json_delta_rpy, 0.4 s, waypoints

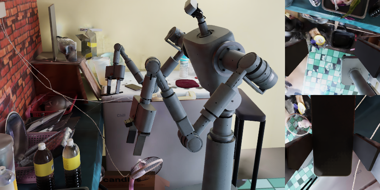R 493 -510 249, 22 40 -89, 57 -79 -22, 74. L 602 413 358, 24 1 -97, 0 -100 -1, 88. Base. Head -29 49. Camera 867 1394 930, -27 -90 -34, -96 29 0

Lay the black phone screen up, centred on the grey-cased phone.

{"right": {"position": {"x": -13.8, "y": -80.8, "z": -7.3}, "rotation": {"roll": -2.7, "pitch": -0.6, "yaw": -16.5}, "grip": 0.71}, "left": {"position": {"x": -0.1, "y": -0.1, "z": 0.2}, "rotation": {"roll": 0.1, "pitch": 0.0, "yaw": -0.1}}, "base": {"forward": 0.0, "left": 0.0, "turn_left": 0.1}, "head": {"pan": 0.1, "tilt": 0.1}}
